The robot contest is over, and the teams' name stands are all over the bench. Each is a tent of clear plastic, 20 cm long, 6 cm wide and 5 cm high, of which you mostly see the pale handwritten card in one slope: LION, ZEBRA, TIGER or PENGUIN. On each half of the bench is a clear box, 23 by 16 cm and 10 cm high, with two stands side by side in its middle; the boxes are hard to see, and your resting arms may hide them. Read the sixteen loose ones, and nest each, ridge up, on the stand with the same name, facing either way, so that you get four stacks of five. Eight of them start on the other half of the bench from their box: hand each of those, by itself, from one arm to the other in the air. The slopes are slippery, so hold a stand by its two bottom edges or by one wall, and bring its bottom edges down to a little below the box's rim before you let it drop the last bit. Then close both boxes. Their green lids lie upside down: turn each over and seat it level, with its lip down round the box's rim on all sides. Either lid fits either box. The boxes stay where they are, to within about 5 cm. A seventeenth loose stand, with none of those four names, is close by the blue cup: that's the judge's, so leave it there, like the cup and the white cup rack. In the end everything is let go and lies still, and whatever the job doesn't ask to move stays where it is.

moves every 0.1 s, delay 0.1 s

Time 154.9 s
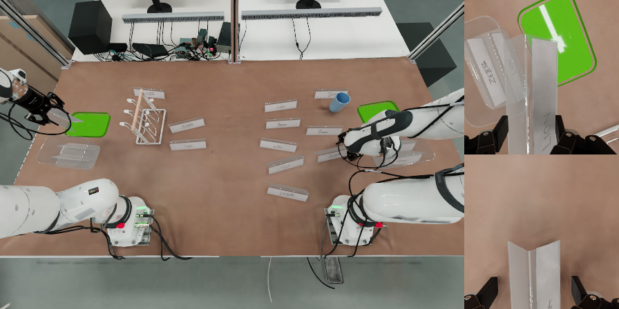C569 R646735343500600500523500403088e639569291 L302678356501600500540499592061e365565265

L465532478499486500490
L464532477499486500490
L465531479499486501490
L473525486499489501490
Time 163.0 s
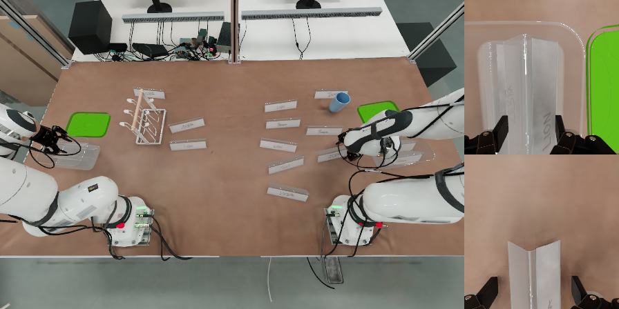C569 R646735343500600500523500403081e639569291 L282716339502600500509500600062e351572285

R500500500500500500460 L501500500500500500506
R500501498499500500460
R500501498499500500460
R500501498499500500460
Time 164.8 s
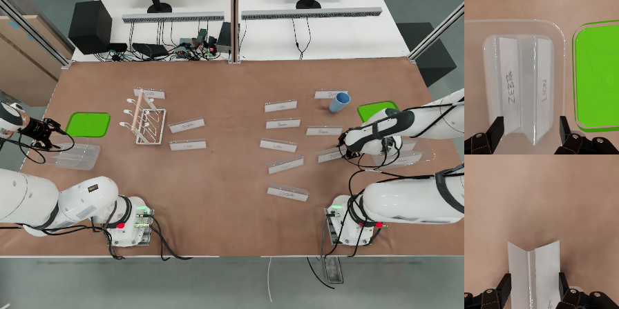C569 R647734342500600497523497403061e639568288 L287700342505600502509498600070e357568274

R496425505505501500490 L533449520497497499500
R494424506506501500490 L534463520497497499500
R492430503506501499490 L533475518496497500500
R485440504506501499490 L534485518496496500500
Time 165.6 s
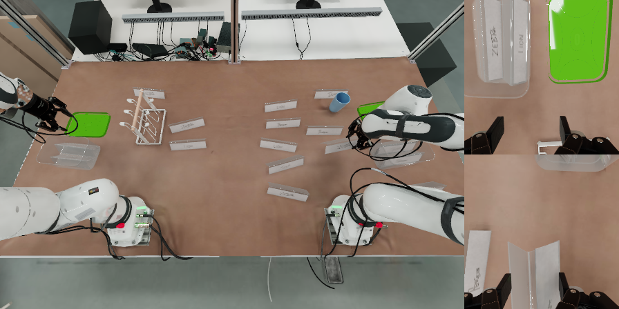C569 R643705344501600496520496402061e634565254 L310681355508600501506498600070e366565263

R453469516504501501490 L544494519498496498500
R449475517504501502490 L546494518499496497500
R447479517504501503490 L547494518499496497500
R447482516504501503490 L547494517499495497500
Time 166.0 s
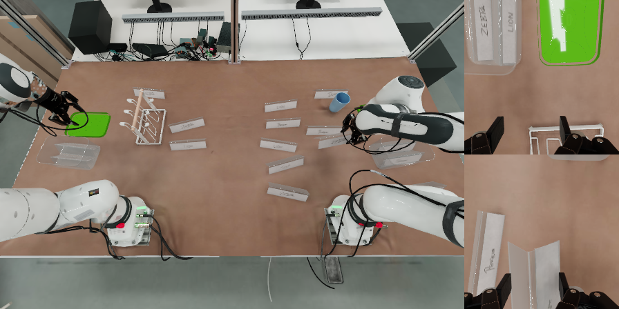C569 R632699348503600497519497402061e633566251 L322680361509600500505499600070e368565263

R446484516503502503490 L548494516499495497500
R446487517502502503490 L548494516499495497500
R445488518501502503490 L549495515499496497500
R444490518501501504490 L549495515499496497500
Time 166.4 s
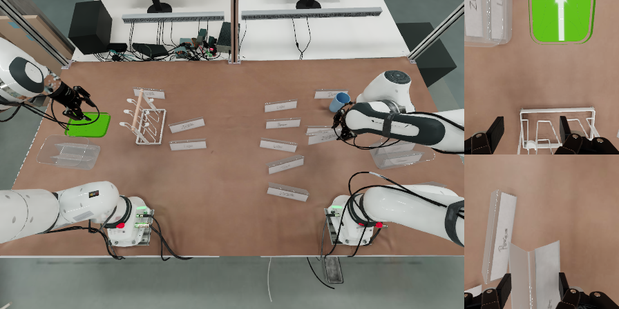C569 R620696351503600500517499402061e632566252 L336678366511599501503499600070e370565263

R443491519500501504490 L549495514499496497500
R444491518500502504490 L549495514499495497500
R443491518500502504490 L549495513499495497500
R443490517500502504490 L549494513499495497500
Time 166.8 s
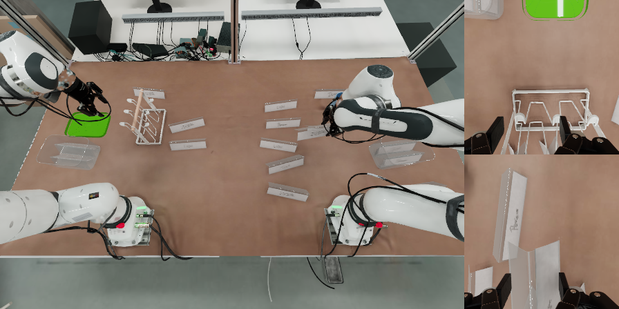C569 R607695356504600500516499401061e631565257 L350677371513599501501499600070e371565263

R443490517500501504490 L549494514499496497500
R443489516500501504490 L549494514499496497500
R443489516500501504490 L549494515499496497500
R443489516500502504490 L549493517499495497500
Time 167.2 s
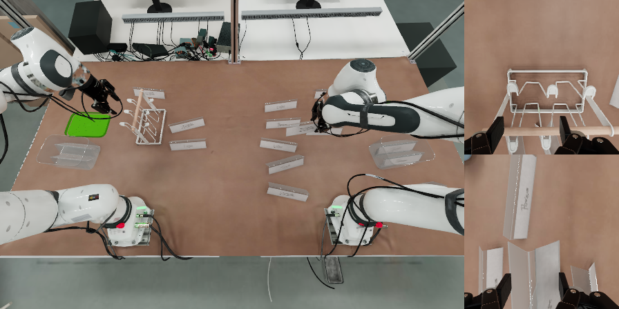C569 R594693360503600500515499401061e629565264 L365676373515599500500500600070e373565263

R444489516500501503490 L549493517500495497500
R445489516 L550494518500495497500
R446489517500501502490 L550495518500496497500
R447489517 L551496518500496497500
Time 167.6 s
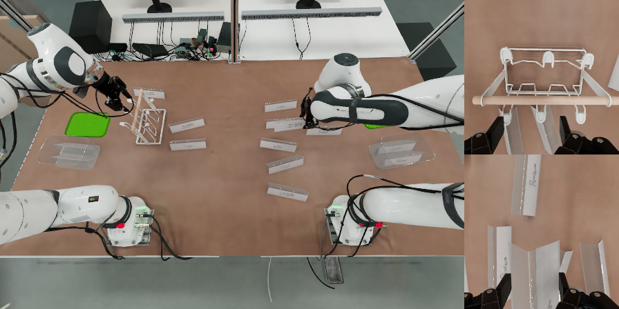C569 R581692364501600499513499401061e627565271 L379674376517599501497500600070e374565263

R447489517 L551497518499496496500
R447489517 L551498518499495496500
R446489517501500501490 L552499519499496497500
R445488516501501501490 L553500519499497498500
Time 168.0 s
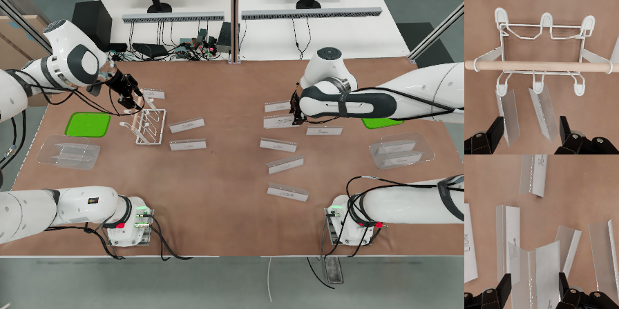C569 R568691368501600499511499401061e625567280 L393672377519598502496499600070e375565263

R445488516 L554500518499497498500
R445488515 L555500517499497498500
R445488515500500502490 L555500516498497498500
R445487515 L555499516498497498500
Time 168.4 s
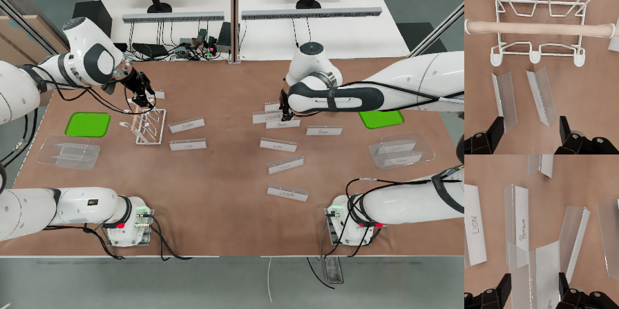C569 R555689373502600500509500400061e622569289 L408671379519598502496499600070e377565265

R444487515500500502490 L555499515498497498500
R443487515 L556500515499497498500
R443486515500501502490 L555501514499498498500
R443487513 L555501512
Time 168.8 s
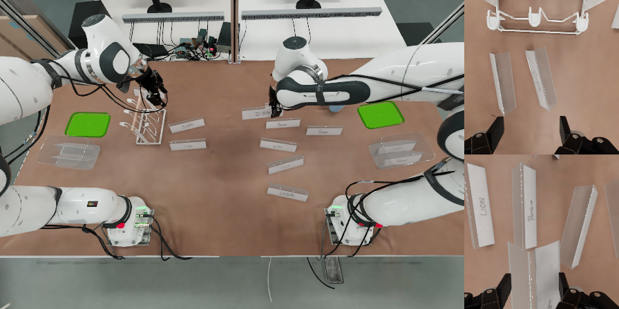C569 R543688377502600500508500400061e619573297 L422670380520598502495499600070e378566269

R444487511 L555501511
R444487510 L555500511498498499500
R451487507 L554500510
R457487505 L554501510
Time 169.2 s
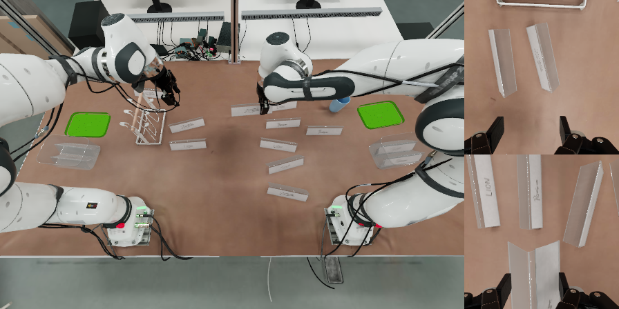C569 R530688380502600499507499400061e614578305 L438669379521598502495499600070e380566272

R463487503 L553502510
R468487502 L553502510
R471487500 L553502510
R472486499 L553502510
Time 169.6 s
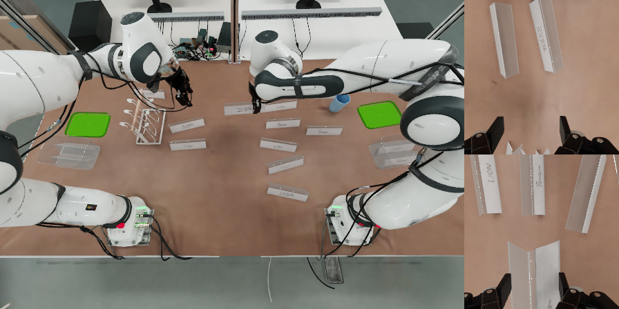C569 R523688381502600499506499400061e610582309 L453667378522598501495500600070e382567276

R475486498 L554502509
R477486498 L554503509
R479487498 L552503509
R482487498 L540504511
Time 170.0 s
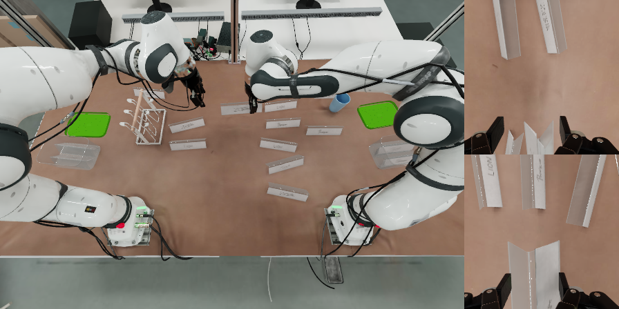C569 R519688382502600499506499400061e608584310 L467666376522598501495500600070e385568281

R484487498 L535505512
R485486497 L530505512
R486486497 L528505511500497501500
R487486497 L526505510500497501500
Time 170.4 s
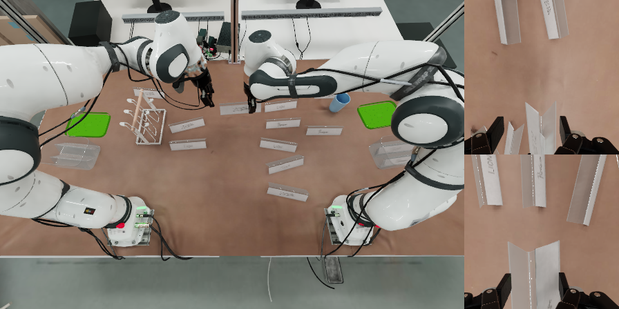C569 R518688382502600499506499400061e608585311 L476666376522598501495500600070e387570285

R487486497 L523505509
R489488497 L520505510
R493491497 L518505511
R497495498 L517506511
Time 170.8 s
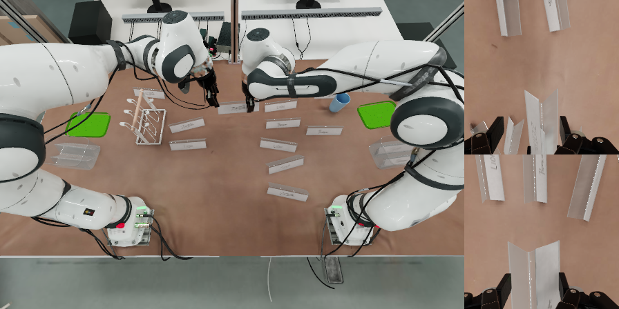C569 R515685381501600500508500400061e607585310 L481665376522597502495499600070e388571287

R500498498 L517506510
R502499499 L517506510
R502499498 L514507510
R502499498 L511507510
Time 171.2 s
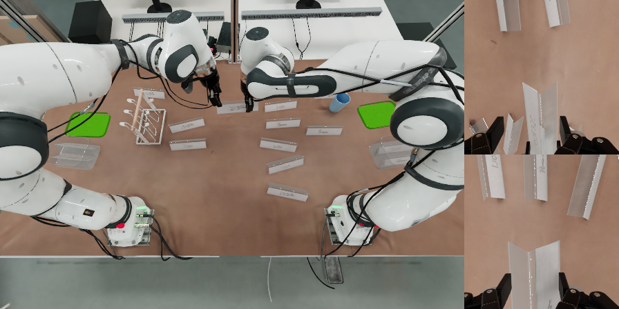C569 R514685381501600500508500400061e607585310 L484665376523597502495499600070e389572288

R502499498 L508507510499498502500
R502499498 L507507510499498502500
R502499498 L506507509499498502500
R502499498 L506506507
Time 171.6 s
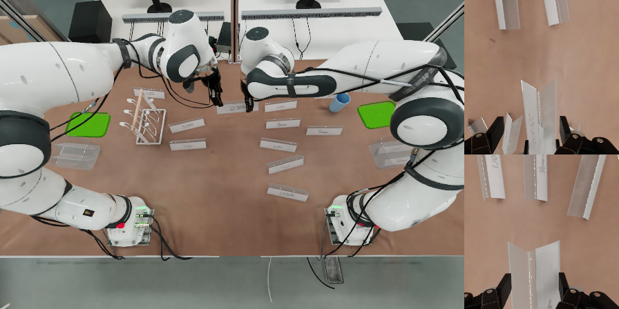C569 R514685381501600500508500400061e607585310 L485665377522598502494499600070e390572290

R501499498 L504505505
R501499498 L502502503
R501499498
R502499498 L498498500
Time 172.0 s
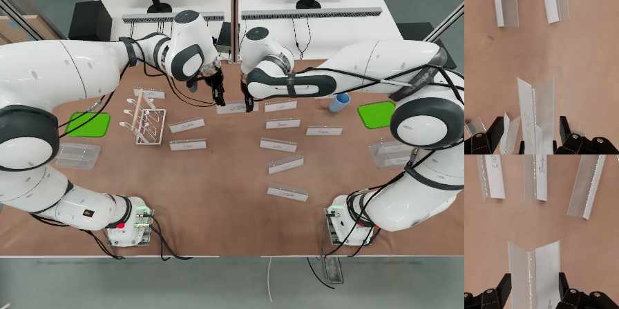C569 R514685381500600500508500400061e607585310 L487667378521598501493500600070e391574293

R502500499 L497498499
R502500499 L497498499
L497499498
L497499498
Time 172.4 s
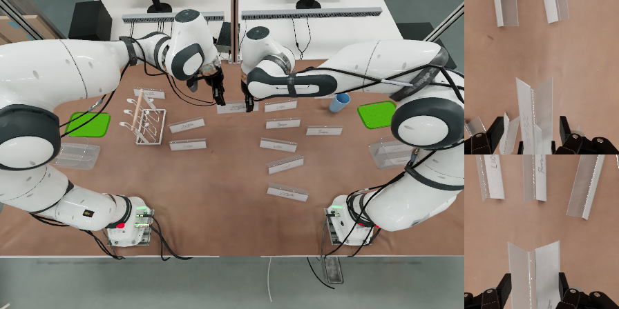C569 R515684381500600500507500400060e607585310 L487667379521598501493500600070e391574293

L497499498
L497499498
L497499498
L497499498
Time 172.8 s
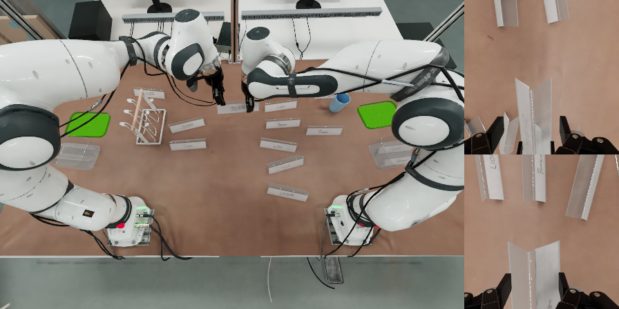C569 R515684381501600500507500400060e607584309 L487667379521598501493500600070e391574293

L498500498
L498501498
L498502498
L499502499
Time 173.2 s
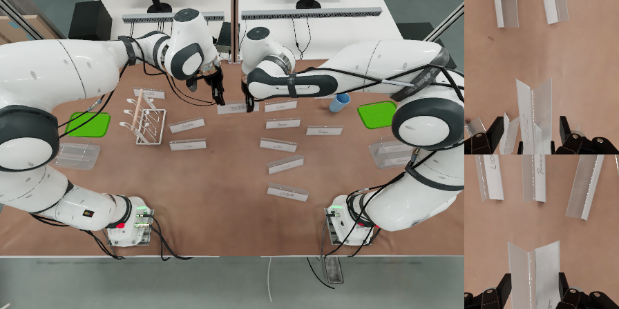C569 R515684381501600500507500400060e607584309 L486666378521598501493500600070e391574293

hold
hold
hold
hold
L504510502500500500519
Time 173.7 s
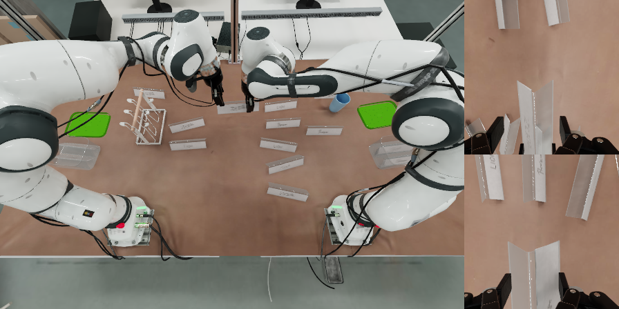C569 R515684381501600500507500400060e607584309 L486667378520598501493500600070e391574292

L506521502500500500519
L509532503500500499519
L511537504500500499506
L511532505
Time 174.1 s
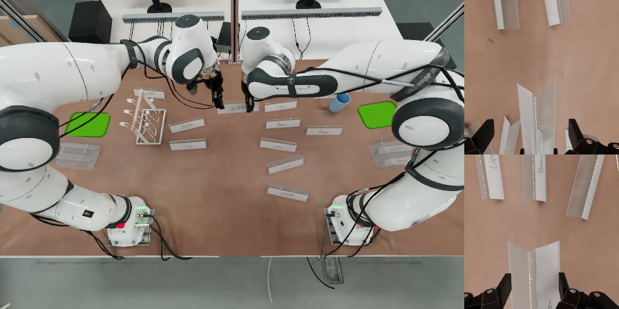C569 R515684381500600500507500400060e607584309 L486671377520598501493500600089e392574293

L511529505
L511524506
L510521506
L509518505
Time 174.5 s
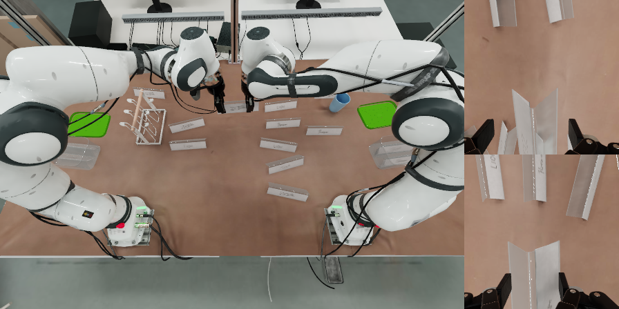C569 R515684381500600500507500400060e607584309 L487679378520598501494500600089e393576296

L508516505
L508515505
L508515505
L508515504
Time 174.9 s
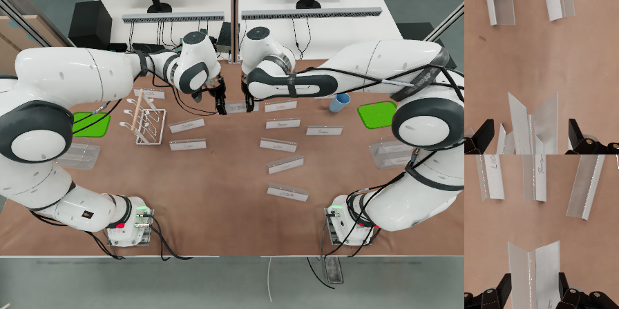C569 R515684381500600500508500400060e607584309 L488682378520598501494500600089e394577298

L508516504
L508513504
L507510504
L507507504
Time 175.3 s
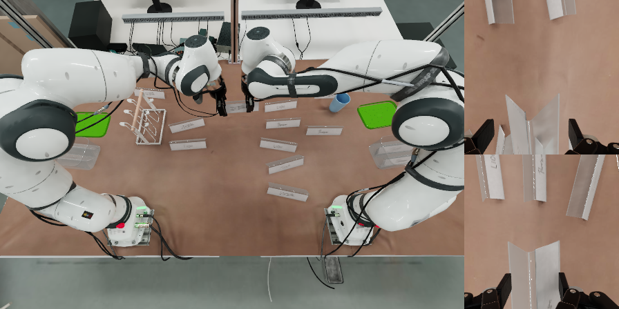C569 R515684381500600500508500400060e607584309 L489685378520598501494500600089e394578299

L506506505
L506505505
L506505505
L506505504
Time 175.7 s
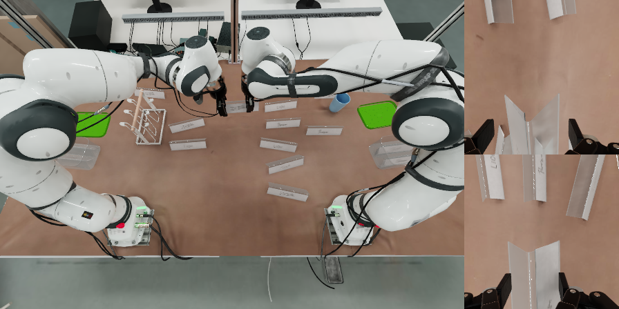C569 R515684381500600500508500400060e607584309 L489685378520598501494500600089e395578299

L505504503
L504502503
L503499503
L502498502
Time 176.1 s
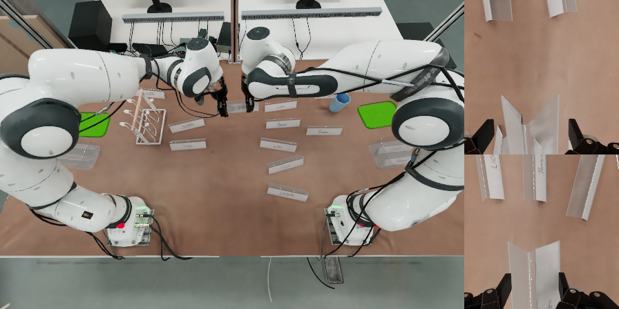C569 R515684381500600500508500400060e607584309 L490687378521598501493500600089e395579300

L501498501
hold
hold
L499500498
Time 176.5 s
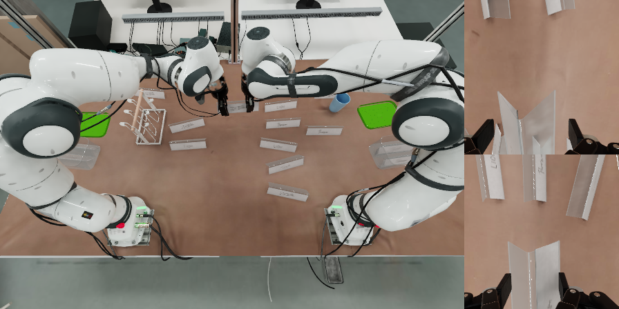C569 R515684381500600500508500400060e607584309 L491686379521598502493500600089e395579301

L499500498
L499500498
L499500498
L498500499
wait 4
L499499500500500500460
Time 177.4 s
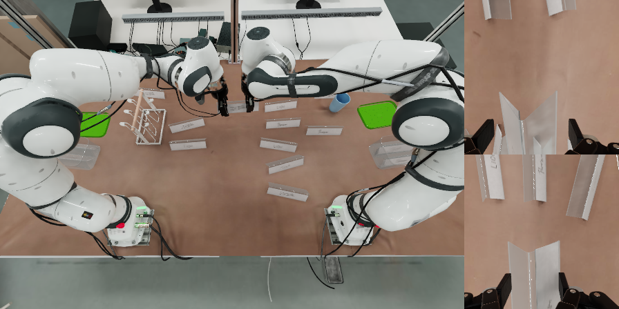C569 R515684381500600500508500400060e607584309 L490686379521598501493500600089e395579301

L500499500500500500460
L500499500500500500460
L500499500500500500460
L500499500500500500460
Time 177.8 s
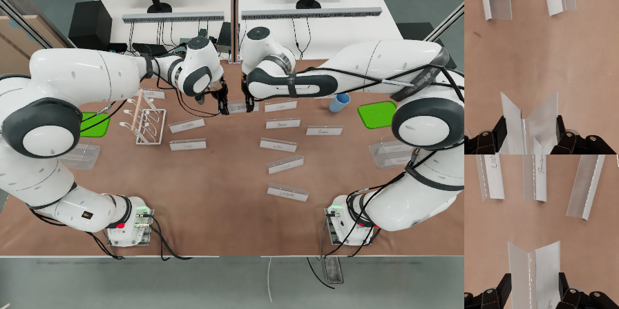C569 R515684381500600500508500400060e607584310 L490686379521598501493500600061e395579301

L500499500500500500460
L500499500500500500460
hold
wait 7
R500500500500501500528
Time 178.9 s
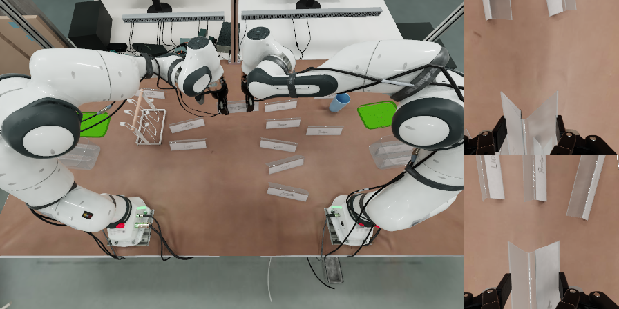C569 R515684381500600500508500400060e607584310 L490686379521598501493500600061e395579301

R500500500500501500528
R500500500500501500528
R500500500500501500524
R500500500500501500512
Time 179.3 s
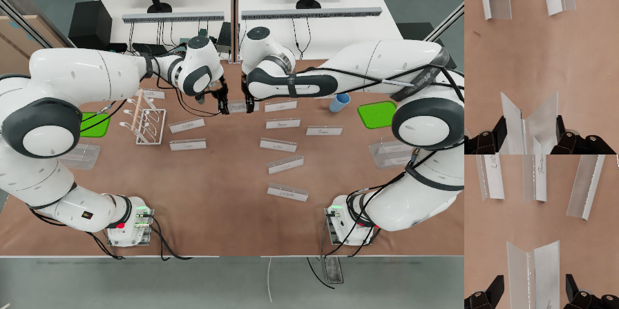C569 R515684381500600500508500400082e607584310 L490686379521598501493500600061e395579301

L499502499
hold
hold
hold
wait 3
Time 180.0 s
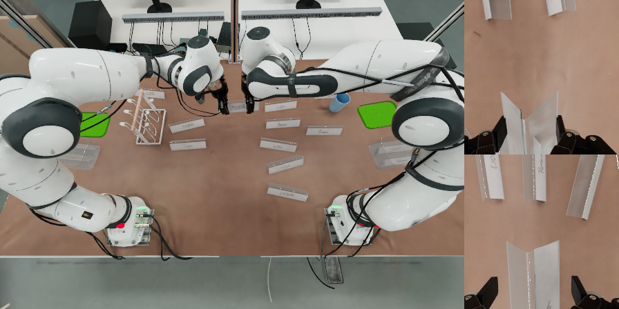C569 R515684381500600500507500400088e607584310 L490686379521598501493500600061e395579301

hold
hold
R507491500
R515481501
R525475498 L485500500
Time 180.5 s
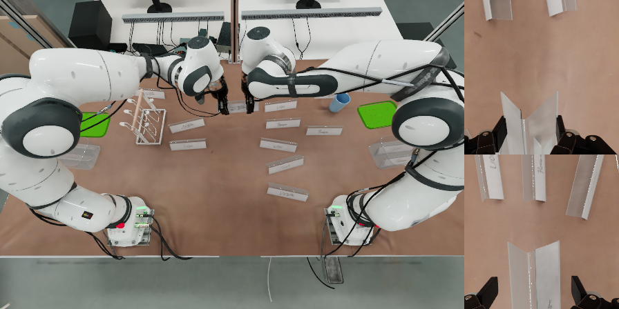C569 R515684381500600500506500400088e608584309 L490686379521598501493501600061e395579301

R535472494 L470499499
R541473489500499499500 L457498498
R543486483500501498500 L450490498
R543499478500503498500 L450482497
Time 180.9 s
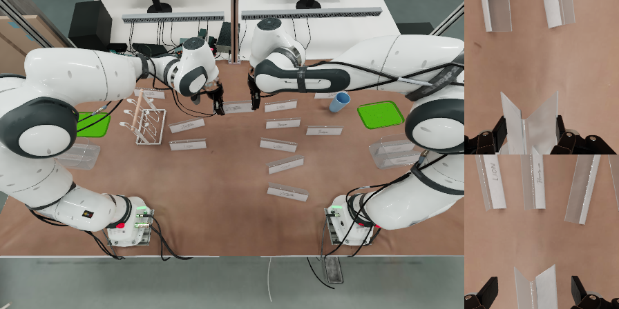C569 R522678382499600499503499400088e612580305 L483688379519598500492501600061e393578299

R540510475500505498500 L452476496501501497490
R536518476501505499500 L456470496501502497490
R534521477502506499500 L458466497501502498490
R533522478502507500500 L461464497500503498490
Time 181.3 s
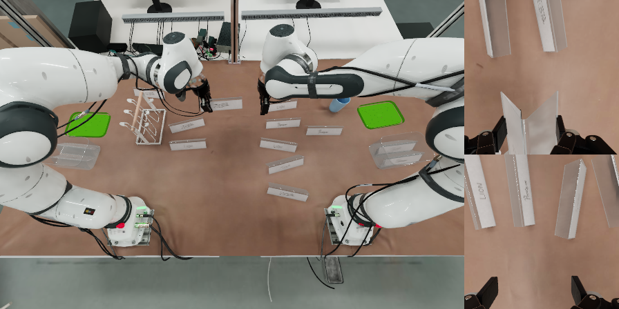C569 R532681376500600498498498400088e616575299 L469683381519598501493500600061e388573292

R533521478502508500500 L460465497500503498490
R533520479502508500500 L459467498500503497490
R533519479502508499500 L459470498499503497490
R532519479503506499500 L457475497499503497490
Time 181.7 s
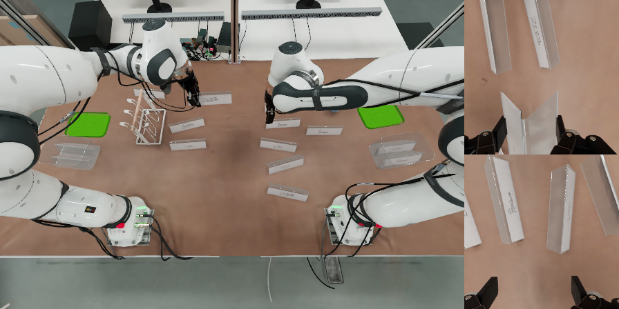C569 R540690369500600497490497401088e618572294 L456674382518598501495500600061e384569285

R531518479503505500500 L456479497499503497490
R531518480502504500500 L457482496500503497490
R532518480502502500500 L456486495500503496490
R531518481 L456489494500503496490
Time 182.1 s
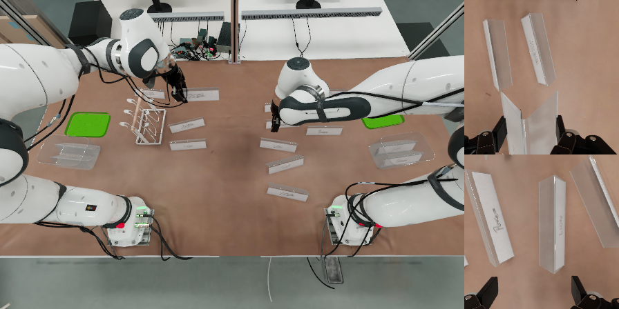C569 R548698363500600497484498401088e620570290 L442669383517598501496500600061e381568279

R530517481 L456491494500503496490
R527515482 L455492493500503496490
R525512484503498500500 L456492493500503496490
R523510487503498500500 L457492493500503496490
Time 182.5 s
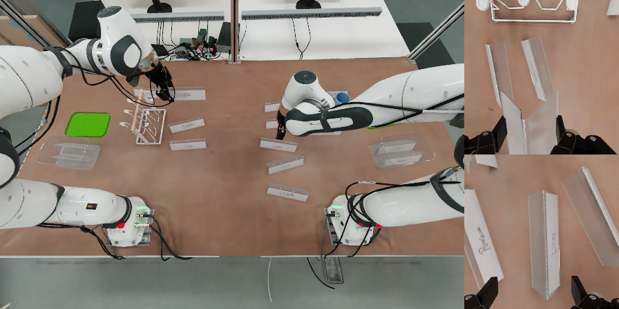C569 R556706357501600498481498402088e621569287 L427669384517599500498500600061e379566275

R520506490502497500500 L457492492500503496490
R517503492502497501500 L458492492500503496490
R513501494502497501500 L458493491500503496490
R509498497502496501500 L459493491501503495490
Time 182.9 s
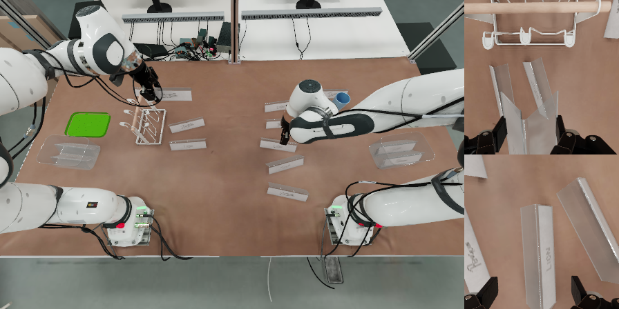C569 R561711353501600498480498402088e622569286 L412668383516599499500501600061e377566271

R506495500502496500500 L458493490501503495490
R504493501502496501500 L459493490501503495490
R503492503502496501500 L459492489501503496490
R503492503502496501500 L460492489501503496490
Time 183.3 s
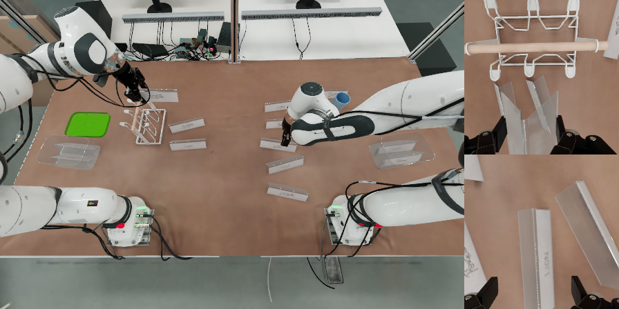C569 R562712352501600498480498402088e622568285 L397669381517599498501502600061e375565268

R503492502502496500500 L460492489501503496490
R503492501502497500500 L459493488502503496490
R502494500 L457493487502504497490
R501497499 L457493487502504497490
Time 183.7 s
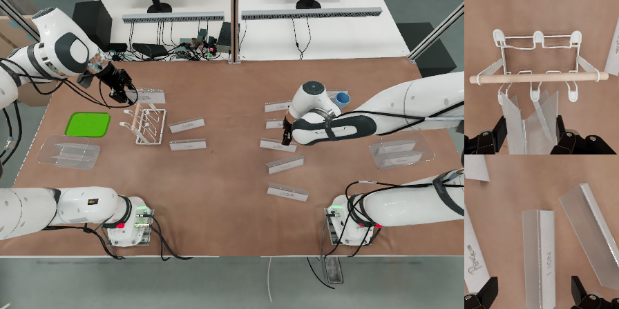C569 R563710353500600499483499402088e622568284 L383668379518598498502502600061e373565266

L457493486502504498490
R499501499 L456493486502504498490
R498502499 L456494485502504499490
R497502499 L455494485501504499490
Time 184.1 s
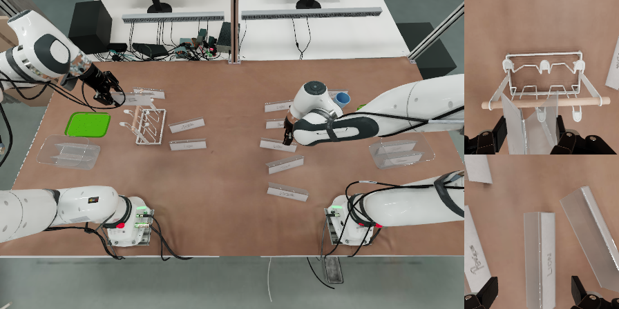C569 R563709353500600500483500401088e623568282 L370668376520598498504501600061e372565264

R497502500 L454494485501504500490
R498502500 L455494485501504500490
R498502500 L455494485502504500490
R499502501 L455493486502505499490
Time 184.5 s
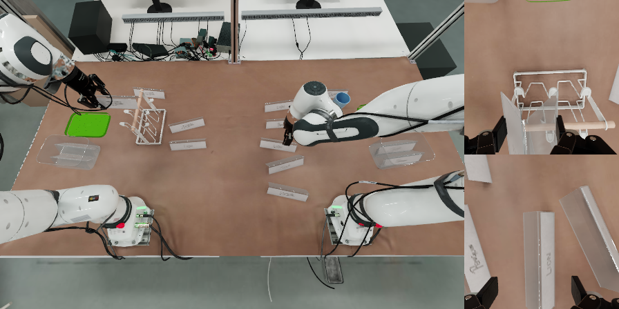C569 R563709353500600500484500401088e623568282 L355668372519598497505502600061e370565263

R499502501 L456493486502505499490
R499502501 L455492485502504499490
R498502500 L455492485501503500490
R498502500 L455491486501503500490
